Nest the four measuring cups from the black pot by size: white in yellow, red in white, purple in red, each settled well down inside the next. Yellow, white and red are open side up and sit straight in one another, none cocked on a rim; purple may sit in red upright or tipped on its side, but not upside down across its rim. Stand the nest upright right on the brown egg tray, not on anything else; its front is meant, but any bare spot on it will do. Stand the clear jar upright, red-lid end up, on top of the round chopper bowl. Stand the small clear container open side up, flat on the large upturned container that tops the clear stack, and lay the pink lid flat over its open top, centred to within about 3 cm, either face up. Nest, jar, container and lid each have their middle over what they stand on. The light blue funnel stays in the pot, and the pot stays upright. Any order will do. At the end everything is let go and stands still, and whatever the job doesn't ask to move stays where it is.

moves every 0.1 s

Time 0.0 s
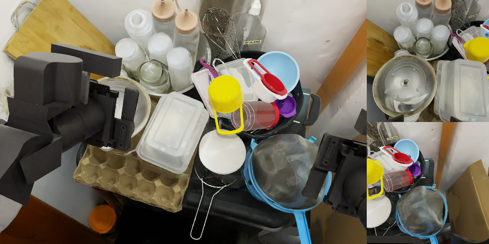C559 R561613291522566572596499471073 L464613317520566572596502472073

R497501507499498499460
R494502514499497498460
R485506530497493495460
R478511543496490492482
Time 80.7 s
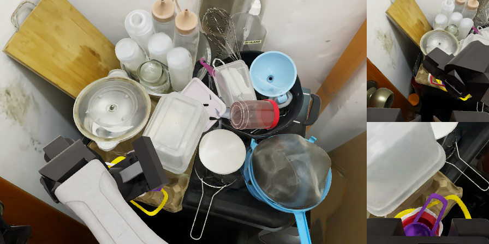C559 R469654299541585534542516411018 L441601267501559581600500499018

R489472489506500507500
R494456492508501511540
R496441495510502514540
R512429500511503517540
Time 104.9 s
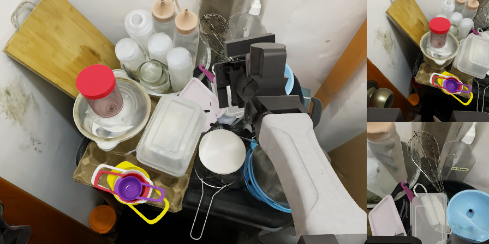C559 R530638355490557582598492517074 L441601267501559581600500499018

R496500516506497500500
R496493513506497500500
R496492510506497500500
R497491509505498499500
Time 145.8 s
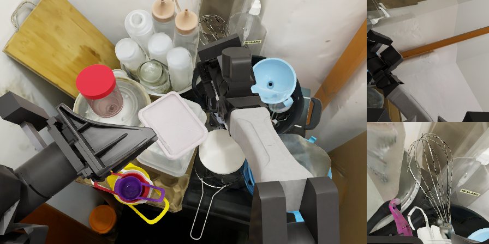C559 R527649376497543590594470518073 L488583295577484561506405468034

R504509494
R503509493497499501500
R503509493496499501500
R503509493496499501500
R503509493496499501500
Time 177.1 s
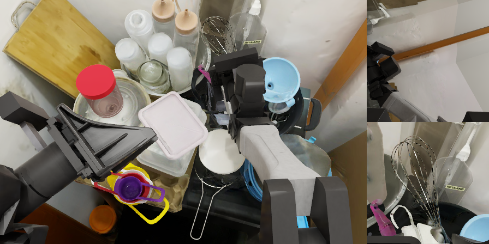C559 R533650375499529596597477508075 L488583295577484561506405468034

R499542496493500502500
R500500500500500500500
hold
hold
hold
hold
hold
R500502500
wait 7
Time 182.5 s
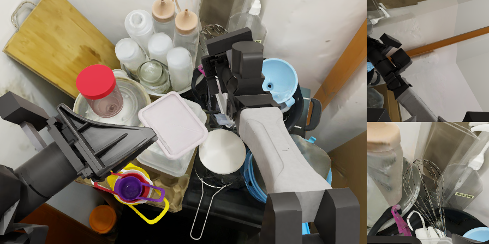C559 R526638373491540591595477519074 L488583295577484561506405468034

R492423506517496504500
R495435501513496506500
R496445496510495509500
R498449493508495511500
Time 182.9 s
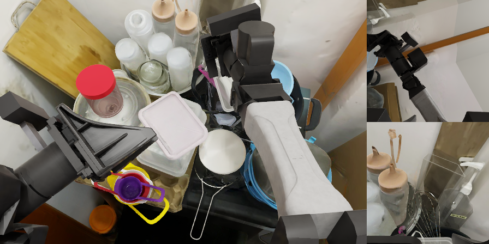C559 R523621372485530594596481522074 L488583295577484561506405468034

R499452492508495511500
R503454493508497511500
R504461496508498508500
R503469498507498506500
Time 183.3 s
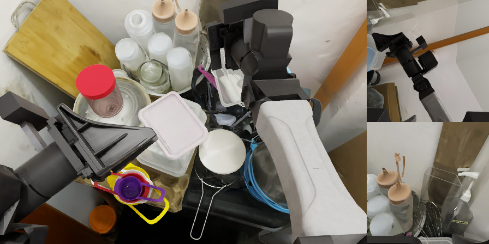C559 R523612370479526594597490524074 L488583295577484561506405468034

R501478501506499504500
R502484502505499502500
R503484503505500501500
R504483503506500501500
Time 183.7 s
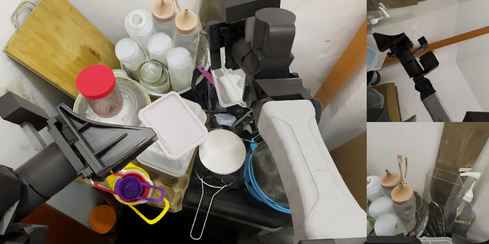C559 R522612369478527594596492525074 L488583295577484561506405468034

R504482504506501501500
R504481504507501501500
R505482504507501500500
R504482504507500500500
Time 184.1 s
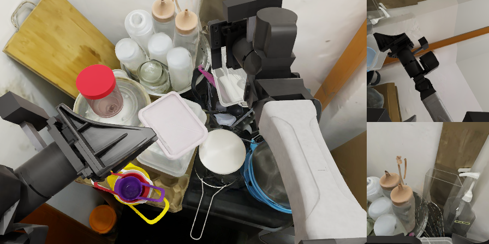C559 R523611369478525594597492525074 L488583295577484561506405468034

R503484503506500500500
R501489502504500500500
R499494501
R498499501
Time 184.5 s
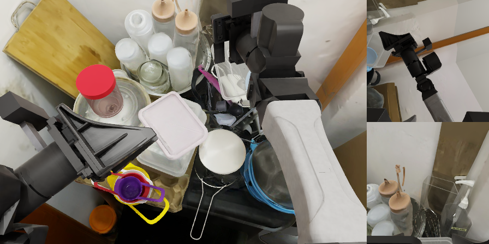C559 R524607370478520595597491524074 L488583295577484561506405468034

R498502500
R498503500
R499504500
R499504500
R499504500
R499504500
R500504500
R501504500
R501504500
R500504500
R500504500
R500505500
R501505500
R500501498499499503500
R500498497499499506500
R498487492499497515500
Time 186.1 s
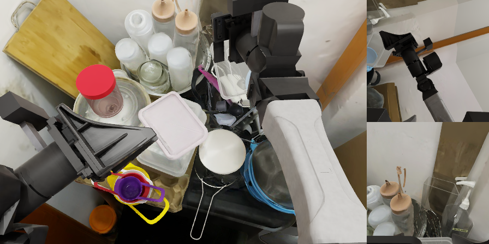C559 R523606370477520595597494525074 L488583295577484561506405468034

R499477487500495523500
R501465480500494529500
R501454474500492533500
R495452469499490535500
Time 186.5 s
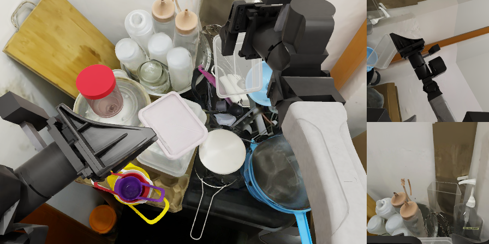C559 R525598365469515594594519528074 L488583295577484561506405468034

R489455466498487535500
R482466464495485535500
R478475464493483534500
R474483464491482534500
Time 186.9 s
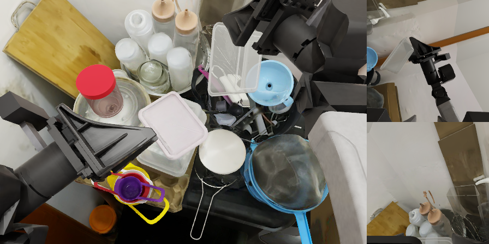C559 R522586356455506589579549537074 L488583295577484561506405468034

R472487464491481533500
R469490463490480532500
R467491462490480531500
R467493458489479530500
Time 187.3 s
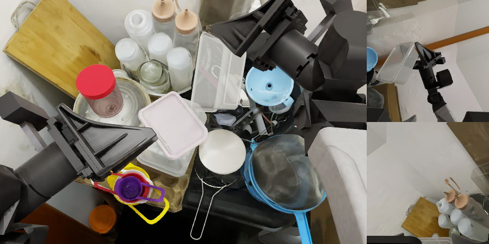C559 R514586346440500580553575540074 L488583295577484561506405468034

R467494454488478528500
R470495453487478525500
R473494452487478522500
R476494456489481518500
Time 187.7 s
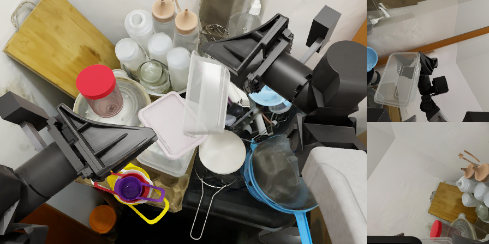C559 R508587335427495568526590535074 L488583295577484561506405468034

R479496460491483515500
R483496469493487511500
R488497477495490508500
R491497484497493505500
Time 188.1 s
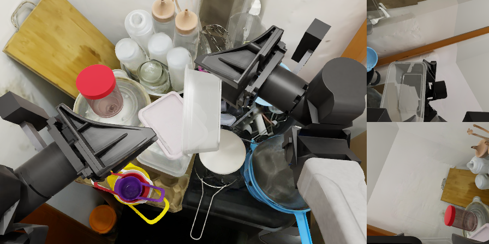C559 R504586327421492560513594530074 L488583295577484561506405468034

R494498488498496503500
R494500491499497502500
R495501492
R495502493
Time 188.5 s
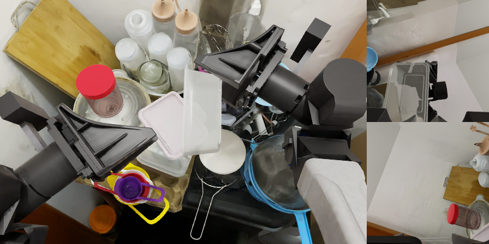C559 R504585326420491559511595530074 L488583295577484561506405468034

R495503493
R496502494
R498501496
R499499498
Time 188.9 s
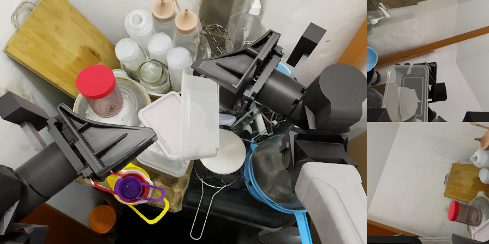C559 R502586325419491558510595529074 L488583295577484561506405468034

hold
hold
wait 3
L503500503
L506499505
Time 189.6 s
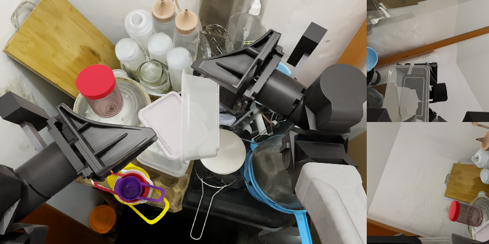C559 R502586325419490558510595530074 L488583296577485561506405469034

L511498510500500501500
L515495513
L517491514503499502500
L516490515503498501500
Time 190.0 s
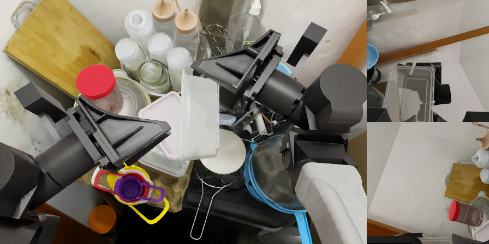C559 R502586325419490558510595530074 L493584299579487560507405470034

L514490515503497501500
L513491515503497501500
L507492511503497501500
L507492510503497500500
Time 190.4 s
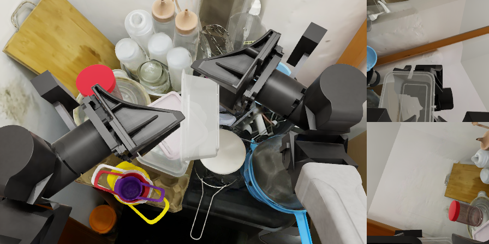C559 R502586325419490558510595530074 L497583302579488560508405470034

L506492509503498500500
L507492508
L507491508503498500500
L507490507503498499500
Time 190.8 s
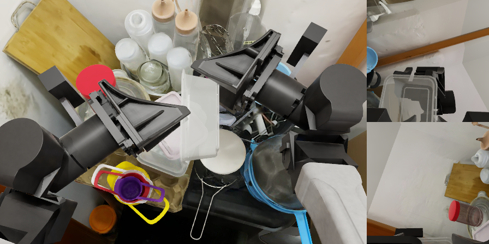C559 R502586325419490558510595530074 L499583304579489561509405471034

L507490507503499499500
L505491506503499499500
L504491506503498499500
L505489504504499499500
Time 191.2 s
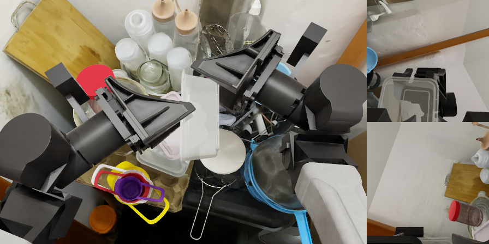C559 R502586325419490558510595530074 L500584306578489561509405472034

L504489503504499499500
L502490503504499499500
L501491502504499499500
L501491502504499499500
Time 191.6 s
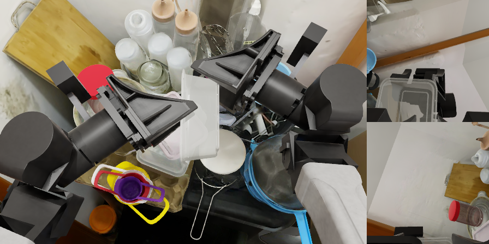C559 R502586325419490558510595530074 L501583306578488561509405471034

L501491502503499499500
L501492501
L500494501
L500498500
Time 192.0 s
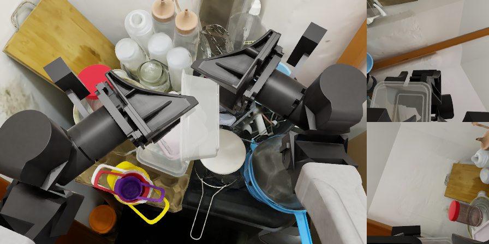C559 R502586325419490558510595530074 L501581306578486561508406468034

hold
hold
hold
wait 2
L500501500500500501466
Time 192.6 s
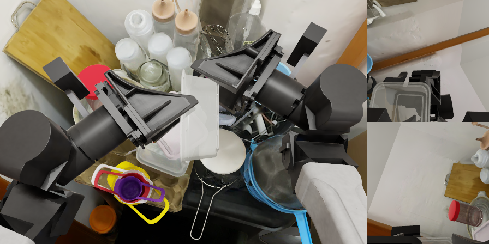C559 R502586325419490558510595530074 L501580306578486561508406468027

L500501500500500501466
L500501500500500500480
L500501500499500500495
L500501500499500500495
L500501500500500500495
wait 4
R500500500500500500514
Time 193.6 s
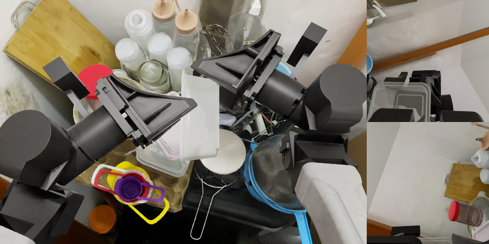C559 R502586325419490558510595530074 L501581307578486562508406468005

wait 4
R501500501
R502499502
R503499504
R505498505
R506497507
R508496508
R508496510
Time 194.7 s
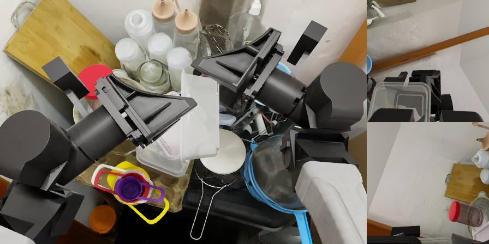C559 R502585325419490557510595530074 L501580307577485561508406467005

R509497511 L500502500
R509498510 L500503500
R511499510 L500502500
R511500510
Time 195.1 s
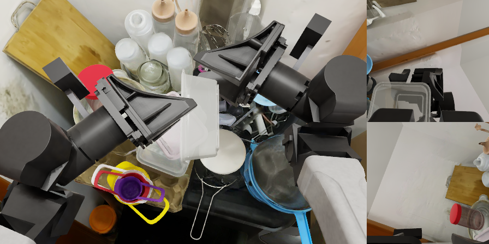C559 R503583327419490557510594531074 L501581307577485562508406467005

R511501511
R509502509
R508503507
R506504505
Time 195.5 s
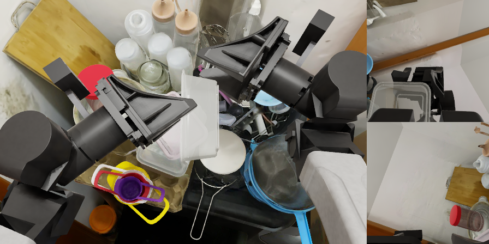C559 R504583328419490557510594531074 L501581307578486562508406468005

R506504505
R506504506
R506503506
R506503505
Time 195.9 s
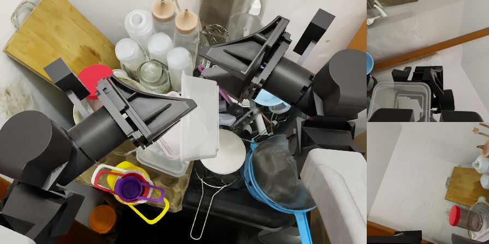C559 R505583329419490557510595531074 L501581307578486562509406468005

R504502502
hold
hold
hold
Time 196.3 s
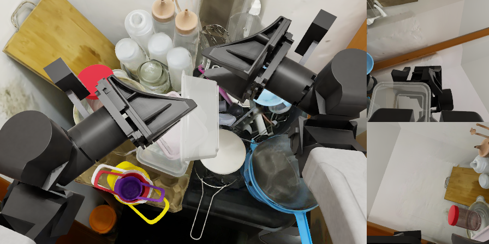C559 R506584329418491557510595530074 L501581307578486562509406468005

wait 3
R505500497 L499499501500500504495
R511501494 L498500503500499508495
R522504488 L494501508500498518495
R530507482500501499500 L492502511500497526495
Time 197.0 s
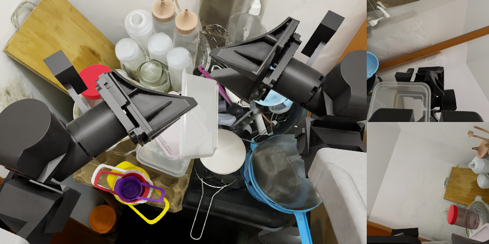C559 R511585329419491558510595528074 L501580308578493562518407468005

R528521476497501497460 L488507514499495532495
R522528472495500496460 L487517514497494535495
R511536470494500494468 L485529514495494538495
R506543472493500493489 L483535515493493540495
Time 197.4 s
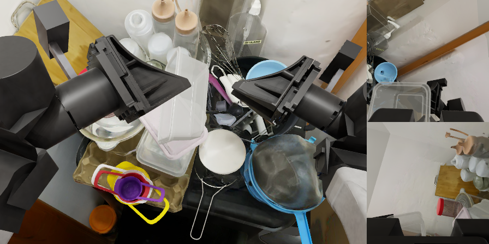C559 R519595323420498560512597520025 L498576313574514566546418466005

R501547476493499494507 L481535513493492540495
R500548480493499496500 L480532510494492540495
R497544483495498499500 L479530506495493540495
R494541484496497501500 L477528506496493541495
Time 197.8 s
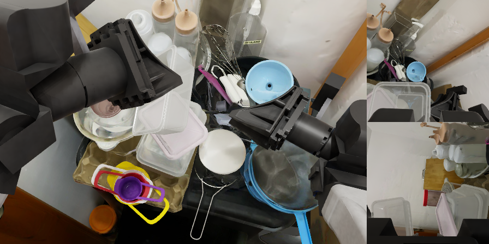C559 R519610318420506559514599510029 L495581317559540570574439472005

R492537487498496502500 L475527506496492541495
R490536489499495504500 L473526505496492541495
R489530491500495504500 L471525505497492541495
R490524491501496504500 L469523504497491541495
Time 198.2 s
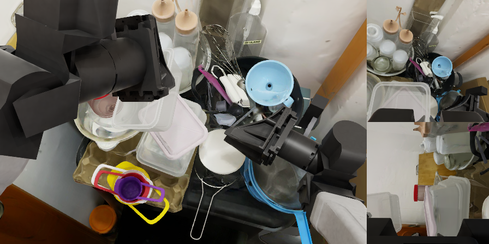C559 R518622316418505557509599504029 L492585319538559571592469477005

R490514491502497502500 L468521504498491541495
R490507491503497501500 L468518504498491541495
R492503493503497501500 L469515504498492537495
R493502494503498500500 L470512504499493534495
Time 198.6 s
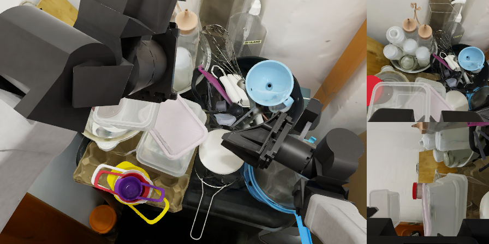C559 R517623315417503556508600506029 L487589321512569571598502482005

R494504495 L473508502499494527495
R494504494 L478505500500495521495
R494504494 L484501500500496514495
R494504494 L488500500501497509495
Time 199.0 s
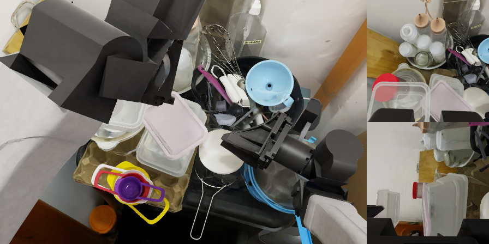C559 R517624314417503555508599507029 L483591321497571571597519485005

R494503495 L492499501501498506495
R497501498 L494499501500499504495
L495500500500499504495
L497500501
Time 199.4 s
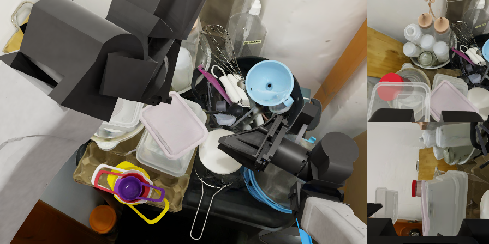C559 R515625313416503554508599507029 L481590321494570571597522487005

hold
hold
hold
hold
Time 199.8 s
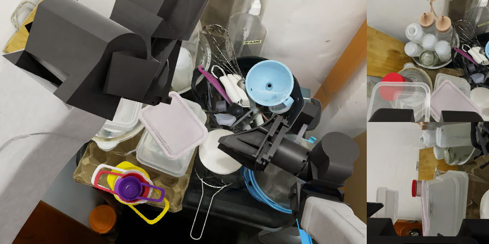C559 R515625313416502554508599507029 L481591321492570571596524487005

hold
hold
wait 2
R497500500500499503500
R493500501500499505500
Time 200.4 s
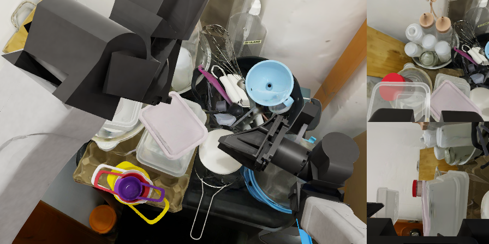C559 R515624313416501554507599508029 L481591321492570571596524487005

R487502503500498508500
R484502503500497509500
R485500503501498509500
R489495504502500506500
